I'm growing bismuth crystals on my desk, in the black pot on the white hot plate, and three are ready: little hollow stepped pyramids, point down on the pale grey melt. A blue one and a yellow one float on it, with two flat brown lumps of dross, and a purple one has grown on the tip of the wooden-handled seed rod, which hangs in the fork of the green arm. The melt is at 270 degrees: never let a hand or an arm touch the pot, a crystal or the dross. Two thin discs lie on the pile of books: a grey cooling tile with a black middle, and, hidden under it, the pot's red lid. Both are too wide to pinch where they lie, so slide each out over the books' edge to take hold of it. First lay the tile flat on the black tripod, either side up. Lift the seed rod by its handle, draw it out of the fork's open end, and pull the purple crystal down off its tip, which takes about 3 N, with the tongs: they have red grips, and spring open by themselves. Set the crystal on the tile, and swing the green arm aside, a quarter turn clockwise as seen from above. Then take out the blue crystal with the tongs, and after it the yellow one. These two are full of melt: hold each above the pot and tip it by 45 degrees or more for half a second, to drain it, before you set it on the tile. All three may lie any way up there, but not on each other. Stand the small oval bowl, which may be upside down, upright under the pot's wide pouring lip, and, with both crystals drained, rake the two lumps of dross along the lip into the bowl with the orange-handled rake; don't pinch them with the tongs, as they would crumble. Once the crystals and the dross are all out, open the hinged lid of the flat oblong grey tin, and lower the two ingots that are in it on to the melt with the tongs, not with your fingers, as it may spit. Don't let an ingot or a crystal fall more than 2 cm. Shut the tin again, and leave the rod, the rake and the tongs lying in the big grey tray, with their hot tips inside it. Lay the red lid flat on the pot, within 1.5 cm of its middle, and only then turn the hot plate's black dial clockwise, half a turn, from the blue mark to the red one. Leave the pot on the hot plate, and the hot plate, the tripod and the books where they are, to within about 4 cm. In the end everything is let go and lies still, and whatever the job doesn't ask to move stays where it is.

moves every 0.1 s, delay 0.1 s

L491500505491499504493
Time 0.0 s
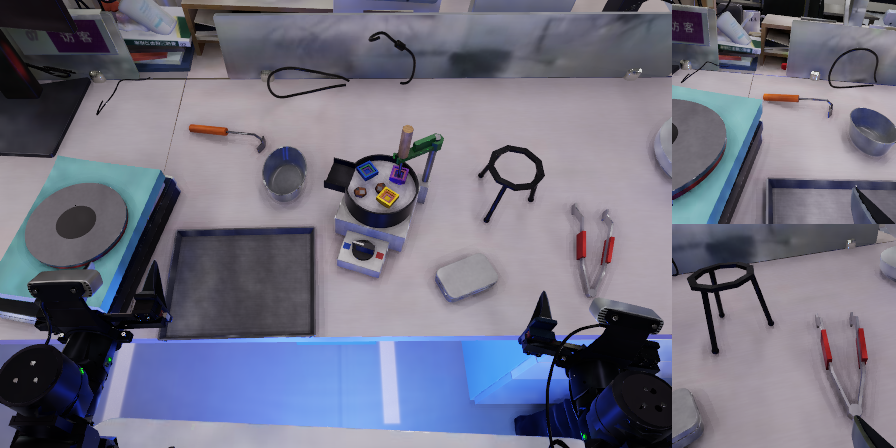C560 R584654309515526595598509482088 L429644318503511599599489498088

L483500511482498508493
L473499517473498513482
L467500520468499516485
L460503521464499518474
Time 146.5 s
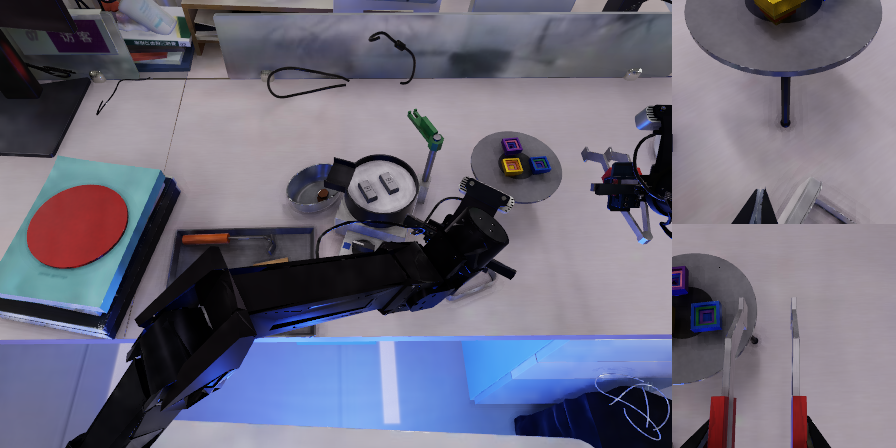C560 R600632344499576565600501499040 L554662341545556570584500446000

R498498501 L505513493
R499498501 L505513490
R499499501 L504517486
R498499500 L503520486
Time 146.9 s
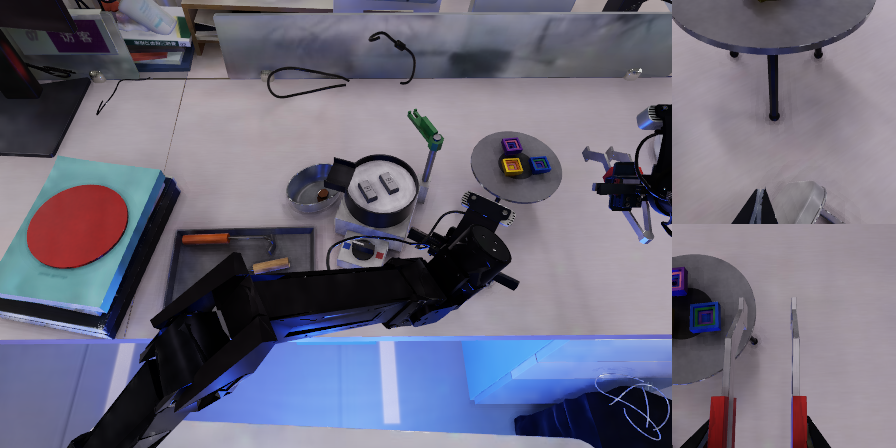C560 R600632344499576565600501500040 L556667338546554571584499446000

R498499500 L503515489
R498499500 L504511490
R498499500 L503510492
R498499500 L502512493
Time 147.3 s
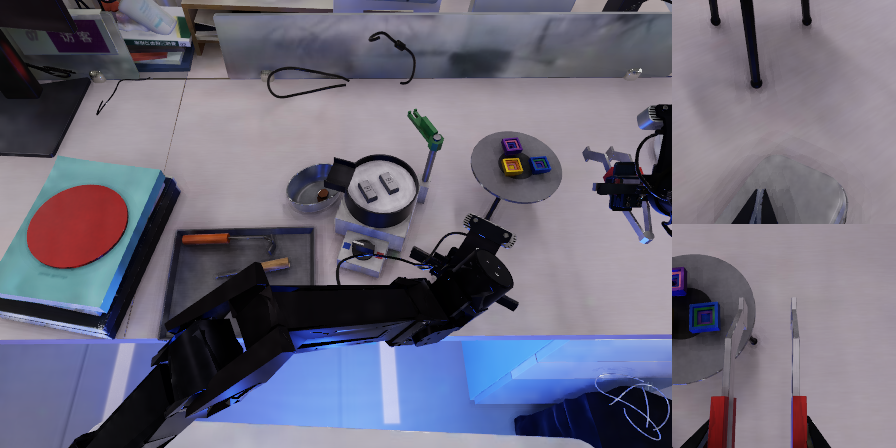C560 R599632344499576566600501500040 L558673333545555570584500446000

L501511496
L501511497
L500506499
L500504499
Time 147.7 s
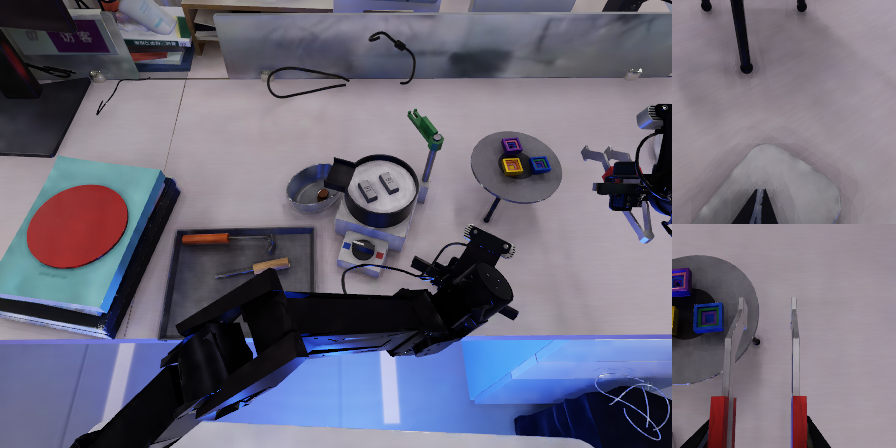C560 R599632344498575566600502501040 L558675333546553571585499447000

L499504498
L498504498
L498496498
L498488498
L498477498
L499466498
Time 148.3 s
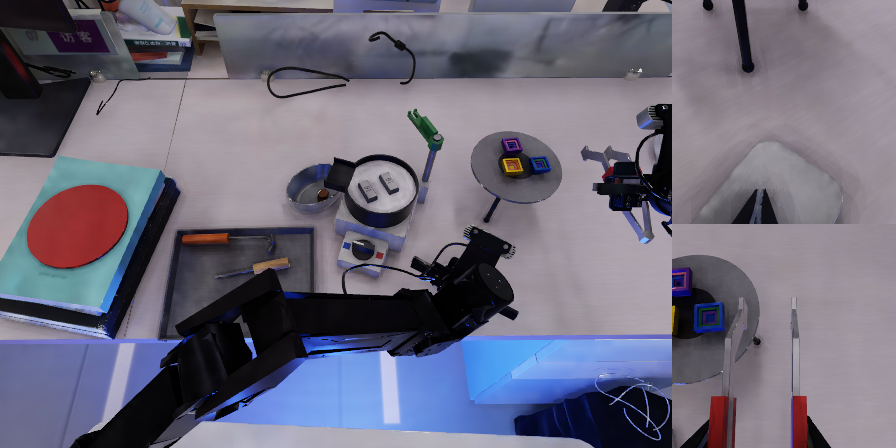C560 R599632344498575566600502501040 L557674332544555571585501447000

L500468499
L500476499
L499489499
L499493499
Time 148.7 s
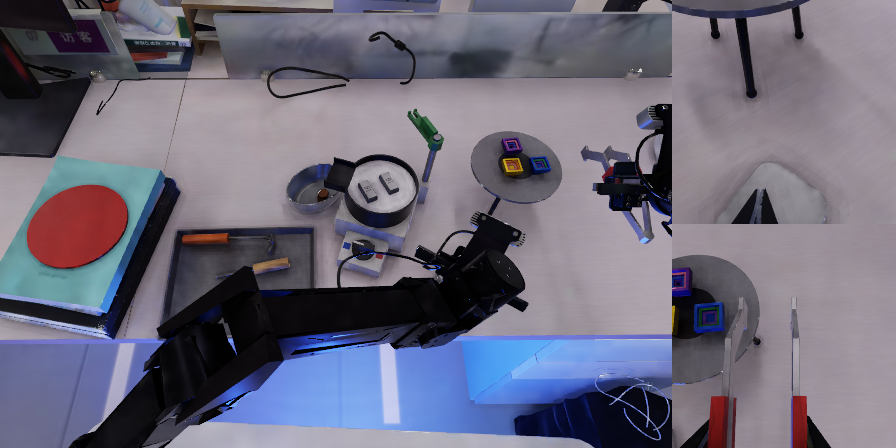C560 R599632344498575566600502501040 L558666332545555571584500446000

L499493500
L499493500
L500494500
L500495500
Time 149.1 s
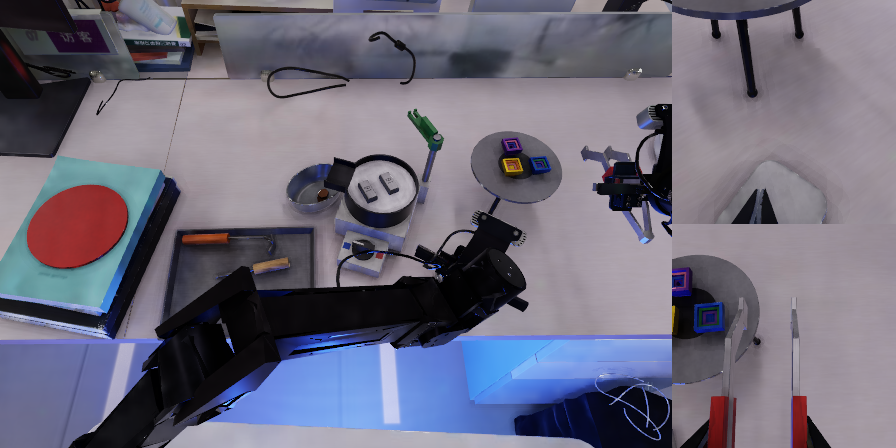C560 R599632344498575566600502501040 L558665332545555571584500446000

L499495500
L499496500
L499496500
L499496501
L499496500
L499496500
L499496500
L499496500
L499496501
L499497500
hold
